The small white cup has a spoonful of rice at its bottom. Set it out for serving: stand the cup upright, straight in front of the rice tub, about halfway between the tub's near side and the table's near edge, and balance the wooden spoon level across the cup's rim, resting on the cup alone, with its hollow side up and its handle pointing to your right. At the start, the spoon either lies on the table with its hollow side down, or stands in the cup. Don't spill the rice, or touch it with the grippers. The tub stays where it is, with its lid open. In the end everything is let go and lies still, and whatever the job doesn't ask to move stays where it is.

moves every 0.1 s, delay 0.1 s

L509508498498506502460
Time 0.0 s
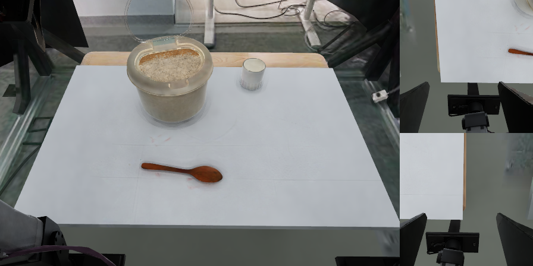C552 R601562346501587550600499499087 L424565349501590544600500499087

L517516497496513504460
L530527495494522507471
L536530493495528510492
L539531491495532511500
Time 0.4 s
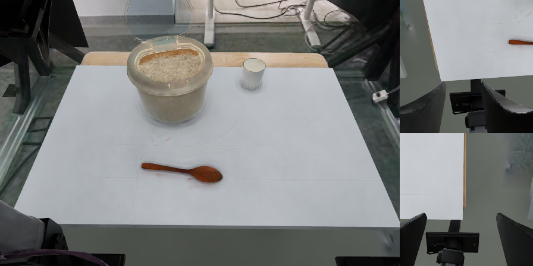C552 R601562346501587550600499499087 L432573347504593537599503484042

L538532491495532512500
L537533492495532512500
L537534492495532512500
L536534493495533511500
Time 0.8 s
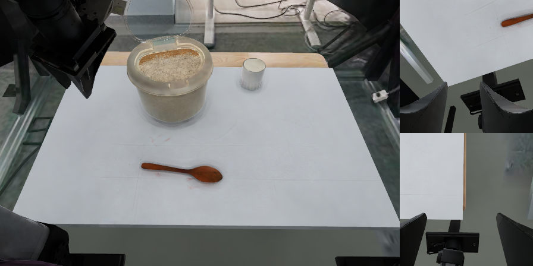C552 R601562346501587550600499499087 L447586344505596526586509449041

L536535494494533511500
L537538495492533512500
L538540495492533512500
L538540494492533512500
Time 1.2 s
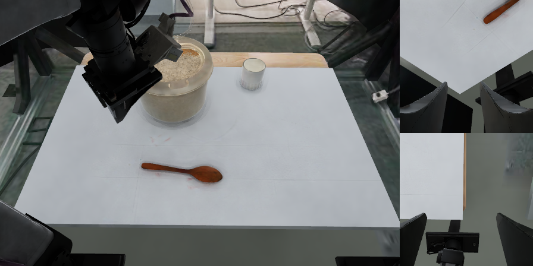C552 R601562346501587550600499499087 L460598341502598517561513421041

L538540494492533512500
L538540494492533511500
L538540495492533511500
L536537495492532510500
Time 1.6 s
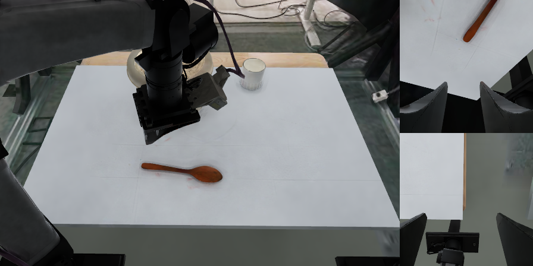C552 R601562346501587550600499499087 L474611338494600508528509404041

L535534496493530509500
L531525500495525506500
L529517504498521503500
L524510506499516501500
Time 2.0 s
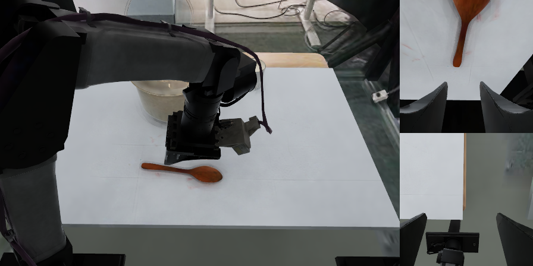C552 R601562346501587550600499499087 L483623334483598500498500400041

L521508506500513500500
L515504506501509499500
L511501506501506499500
L510498506502504498500
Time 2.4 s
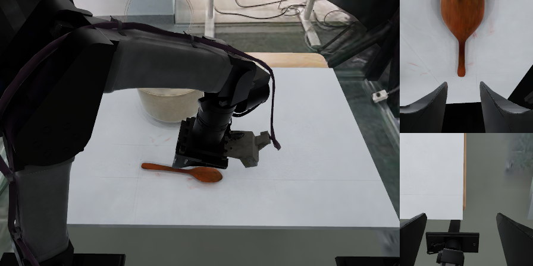C552 R601562346501587550600499499087 L487626334480598500487497401041

L510498506502503498500
L509499505501502498500
L509499505501502498500
L507499503
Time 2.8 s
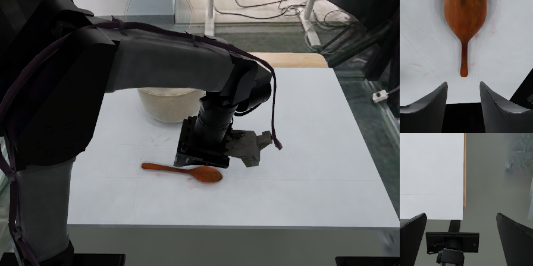C552 R601562346501587550600499499087 L488626334481598501485498401041

L504500501
L503500501
hold
hold
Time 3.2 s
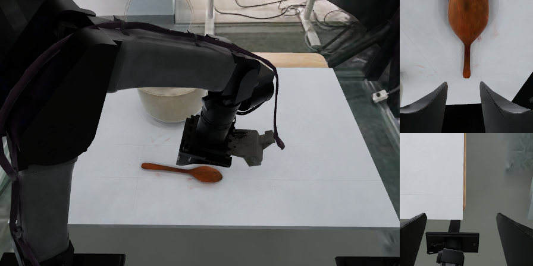C552 R601562346501587550600499499087 L489626335482598502484499401041

hold
hold
L499507499
L498514498
L494523495
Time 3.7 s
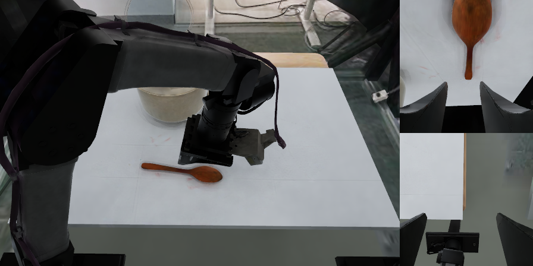C552 R601562346501587550600499499087 L490626336484599503484501401041

L488531490498501504500
L486531489497501504500
L486526490497500504500
L487519492497500504500
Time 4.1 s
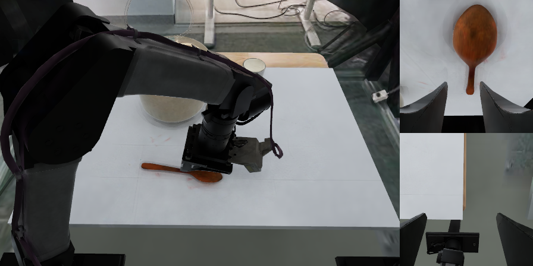C552 R601562346501587550600499499087 L490634336485599504483502401041

L487516494497500504500
L488514494498500503500
L488512494498500503500
L487510494498499503500
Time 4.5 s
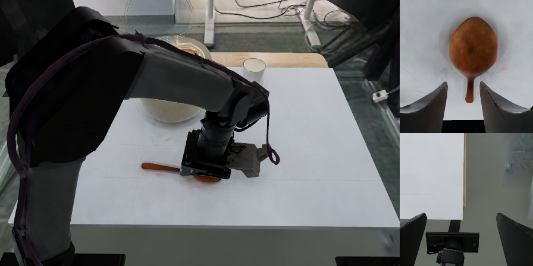C552 R601562346501587550600499499087 L490638336485599504483502402041

L487509494497499503500
L488508494497499504500
L489507494498499503500
L489506494498499503500
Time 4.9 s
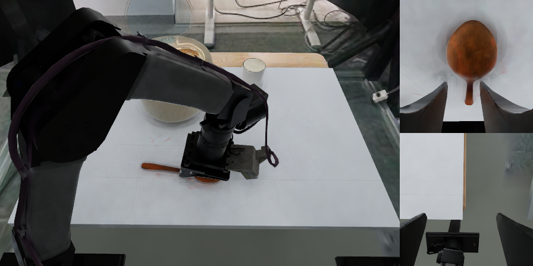C552 R601562346501587550600499499087 L490639335485599504482501402041

L489505494498499503500
L489504494498499503500
L491503495
L491503495
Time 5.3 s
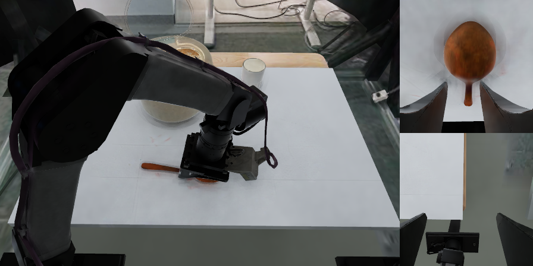C552 R601562346501587550600499499087 L489640335484599504482501402040

L492503495
L493503495
L494503497
L494503497
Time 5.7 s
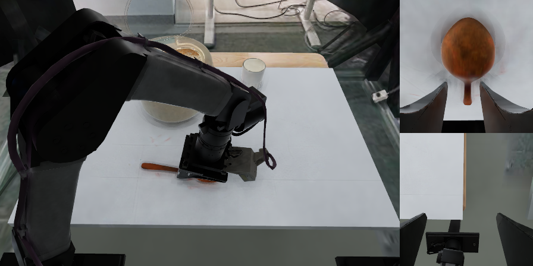C552 R601562346501587550600499499087 L488640335483599504482501402040

L495503497
L495503497
L495503497
L496503497
L496503497
L496503497
L496503497
L496503497
L496503497
L496503497
L496503497498500501460
L496503497498500501460
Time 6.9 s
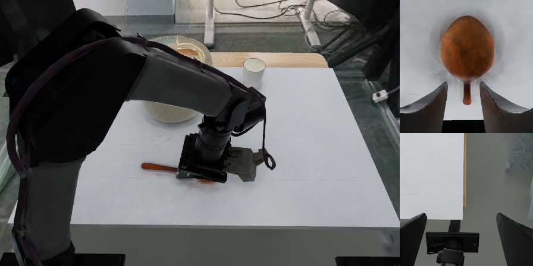C552 R601562346501587550600499499087 L488640334482598503482500402029

L499502500500500500482
L501502502500500500492
L501502502500500500492
L501502502500500500492
L501502502
L501502502
L501502502
L501502502
L501502502
L501502502
L501502502
L501502502
L501502502
L501502502
L501502502
L501502502
L501502502
R490507510501500500500 L503493505
R480514520502500500500 L505484507
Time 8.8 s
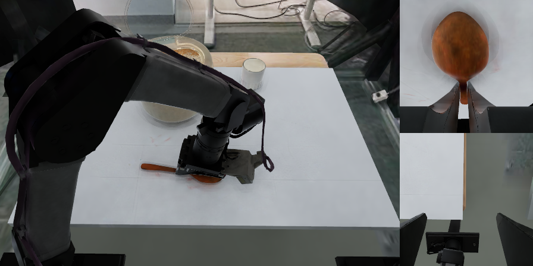C552 R601562346501586551600499499087 L487640333482598502482499402009

R467524532503500501500 L504467510502497498492
R459531539503501501500 L505452514504495495492
R455535542503503501500 L495442520508485490492
R455539543501504500500 L486434524512477486492
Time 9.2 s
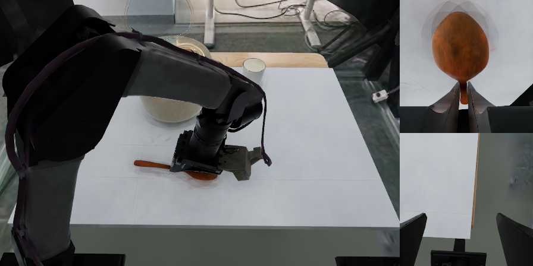C552 R589569359498582557600500504087 L483634333477597498486494401009

R457539543501505500500 L478431526515470484492
R458539544502505500500 L476433525515468484492
R458539544503505500500 L476436522514468484492
R457539544503504499500 L475438521513468484492
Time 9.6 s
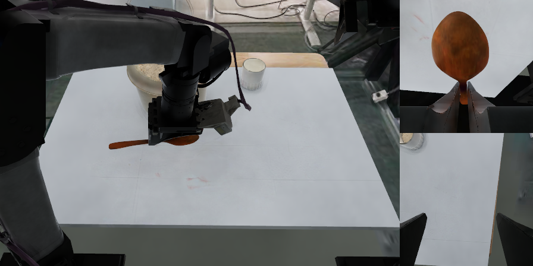C552 R573581376497579561600501504087 L472617340486599503515505401009

R457539543503504499500 L475441519513468484492
R457538544503503499500 L474443519513468484492
R456532547505503499500 L474446518514468484492
R455526551507503500500 L473448518514468484492
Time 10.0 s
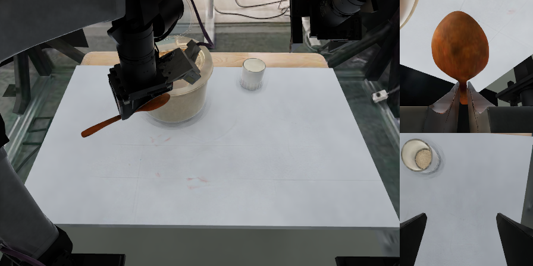C552 R558596391498578562600500504087 L460603346494599509548511413009

R457521549508503500500 L472450517514468484492
R460519546508502500500 L472451517514468485492
R467514538507502500500 L476455515513471486492
R473510532506502500500 L479457513513474487492
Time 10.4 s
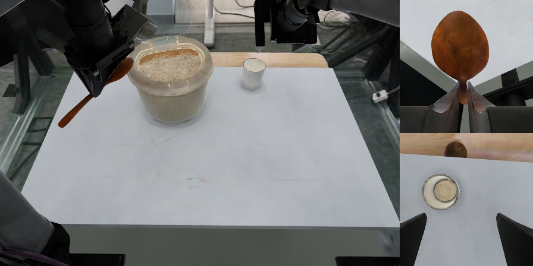C552 R544607406498575567600499504087 L447592352500598517576511436009

R479504525505502501500 L485462510512479489492
R482501521505502501500 L490465509511483490492
R488498514505502501500 L498471505509489492492
R492497509504501500500 L503476503508494494492
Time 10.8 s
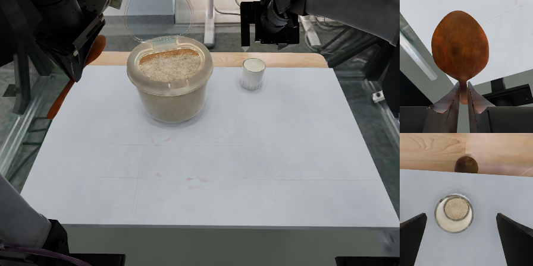C552 R539611413498573568600500503087 L440586355502597524589509455009

R494495506503501500500 L505480501506497495492
R495496506 L505481501506498496492
R495496505 L505480502506498496492
R495497505 L504480502507499496492
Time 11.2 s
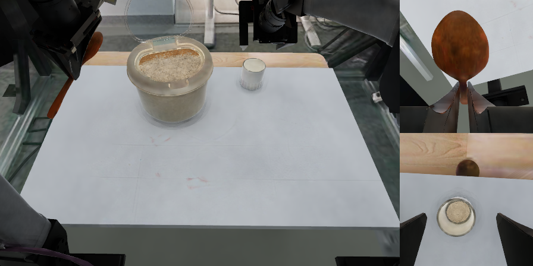C552 R538610414499572570600500502087 L440585356503597524590508458009

R496498503 L503484502506499497492
R497499502 L502490500504499498492
L501494500
L501497500
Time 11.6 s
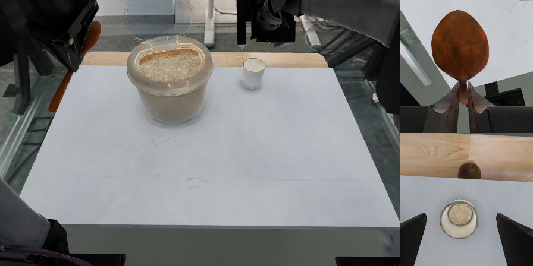C552 R537610415499571570600499502087 L441581356506595529591507459009

hold
hold
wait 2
R499509497
R497518494
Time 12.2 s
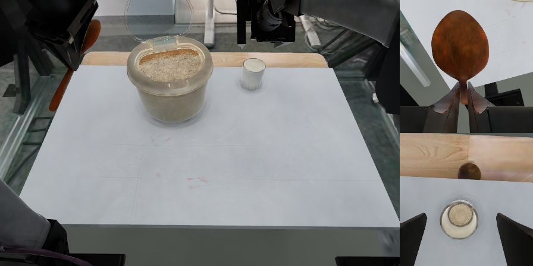C552 R537610415499570571600500502087 L441581356506595530591507459009

R498534489
R500543484496500498500
R502536487497500499500
R503529490
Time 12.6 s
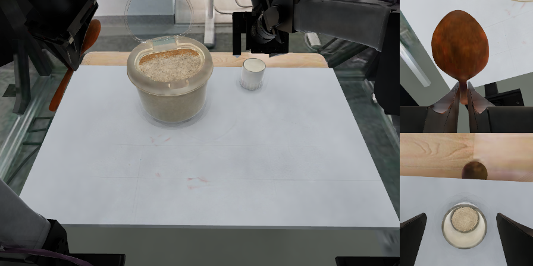C552 R535619415498569572600501502087 L441581356506595530591507459009

R504523492
R505522492497500498500
R505521491497500498500
R505521491496500498500
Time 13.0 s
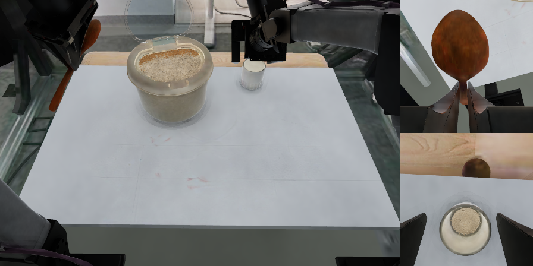C552 R534623414498568573600501502087 L441581356506595530591507459009

R505520491496500498500
R504517492496500498500
R504515492497500498500
R504514492497500498500
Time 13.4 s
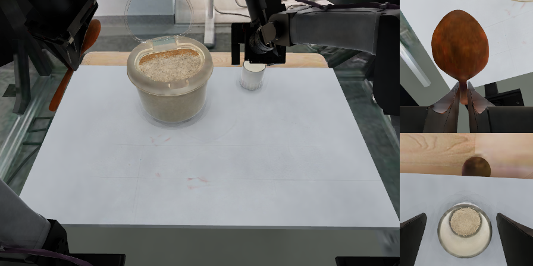C552 R534624414498569573600501502087 L441581356506595530591507459009

R504514491497500498500
R504514491496500498500
R503509493497500499500
R502504496
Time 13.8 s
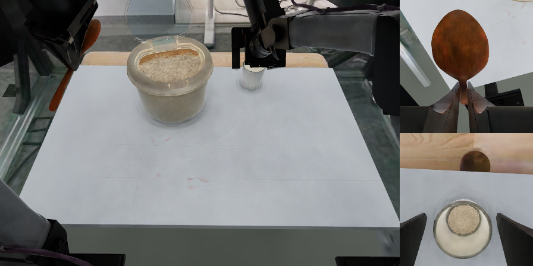C552 R535627413499570572600500502087 L441581356506595530591507459009

R502503497
hold
R500498500
R500498500
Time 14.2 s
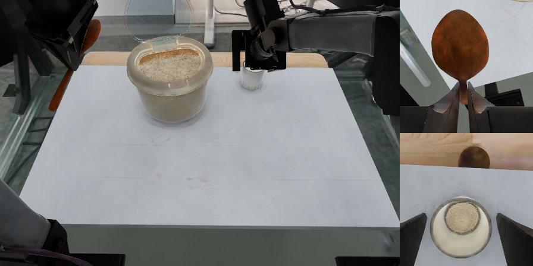C552 R535628412499571571600500502087 L441581356506595530591507459009

R500498500
R500498500
R500498500
R500498500
R500498500
R500498500
R500498500
R500498500500500500461
R500498500500500500461
R500497501501500500479
R499497501501500500487
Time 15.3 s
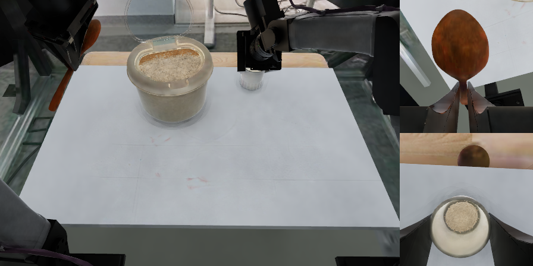C552 R536629412499571570600499501062 L441581356506595530591507459009

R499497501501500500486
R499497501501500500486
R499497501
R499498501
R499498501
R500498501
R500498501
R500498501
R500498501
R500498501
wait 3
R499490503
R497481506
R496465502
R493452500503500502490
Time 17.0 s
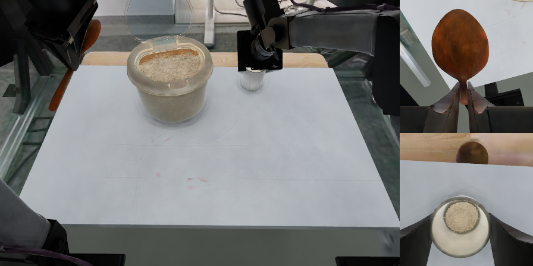C552 R536627411500573568600498502062 L441581356506595530591507459009

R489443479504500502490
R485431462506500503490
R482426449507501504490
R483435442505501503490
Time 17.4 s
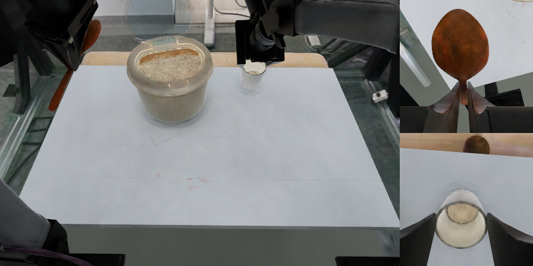C552 R532613402499573569600498504056 L441581356506595530591507459009

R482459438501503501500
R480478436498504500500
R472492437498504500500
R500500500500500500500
